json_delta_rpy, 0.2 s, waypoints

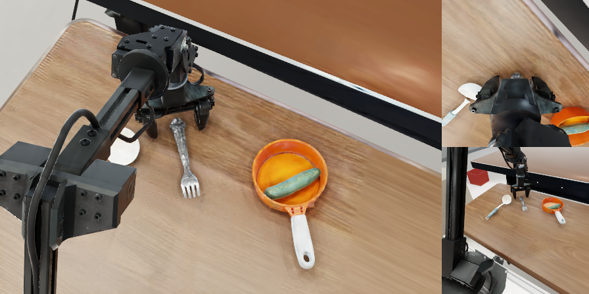R 399 64 20, -4 -2 -100, 61 -80 -1, 51. Camera 10 -175 804, 43 19 -88, 41 -91 0

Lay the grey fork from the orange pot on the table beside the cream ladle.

{"arm": {"position": {"x": 2.4, "y": 1.1, "z": 39.4}, "rotation": {"roll": 0.3, "pitch": -1.4, "yaw": 0.0}, "grip": 1.00}}
